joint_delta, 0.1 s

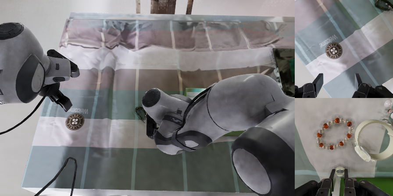R joints 14 22 14 -135 -40 138 -29, 412 -144 19, 0 -39 -92, 100 1 0, 19. L joints 6 -19 -6 -144 -2 125 36, 426 308 256, 0 0 -100, -58 -82 0, 63. Camera 69 -7 964, 48 1 -88, 3 -100 0

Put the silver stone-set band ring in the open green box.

R491421540503589430453481 L500500500500500500500499
